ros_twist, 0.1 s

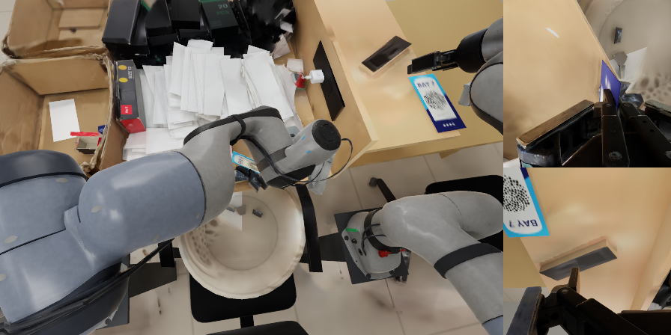R 349 -507 395, 48 -1 -87, -1 100 -2, 88. L 220 -161 90, 10 11 -99, -87 50 -3, 2. Camera -12 0 852, 33 -9 -94, -15 -99 5

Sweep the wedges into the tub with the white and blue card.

right_twist: {linear: {x: 0.000, y: 0.000, z: 0.000}, angular: {x: 0.00, y: 0.00, z: 0.00}}
right_gripper: {position: 0.088}
left_twist: {linear: {x: 0.020, y: 0.109, z: 0.000}, angular: {x: -0.01, y: 0.00, z: 0.12}}
left_gripper: {position: 0.000}
